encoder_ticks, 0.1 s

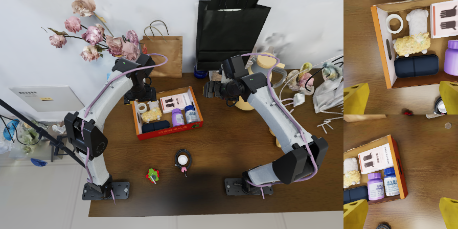R joints 21 84 84 -58 -1 24, 338 -180 252, 49 21 -85, 0 -97 -24, 79. L joints -29 108 109 -83 -7 -34, 339 142 213, 18 4 -98, 10 -100 -2, 79. Camera -133 6 919, 49 1 -87, -3 -100 -2
2282,2999,3000,1388,2032,2327,79,1715,3274,3289,1103,1968,1659,79

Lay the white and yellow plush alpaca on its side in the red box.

2282,2999,3000,1388,2032,2327,80,1711,3260,3291,1108,1957,1650,80
